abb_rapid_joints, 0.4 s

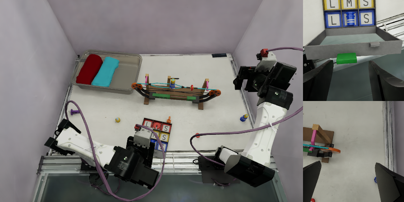R joints -27 63 79 -49 -24 -14, 291 -383 323, 86 1 -51, 1 -100 -1, 82. L joints -113 80 82 -94 -44 -97, 4 70 223, 65 -25 -72, -30 -95 5, 53. Camera -172 23 944, 51 2 -86, 0 -100 -2
T_ROB_R: MoveAbsJ [-27.3,63.4,79.1,-49.3,-24.3,-14.2], vmax, fine, tool0;
T_ROB_R: g_MoveTo 82.1;
T_ROB_L: MoveAbsJ [-112.8,80.1,82.2,-93.8,-44.3,-97.1], vmax, fine, tool0;
T_ROB_L: g_MoveTo 53.1;

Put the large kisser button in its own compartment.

T_ROB_L: MoveAbsJ [-111.9,76.9,84.9,-92.7,-42.5,-92.4], vmax, fine, tool0;
T_ROB_L: g_MoveTo 53.6;
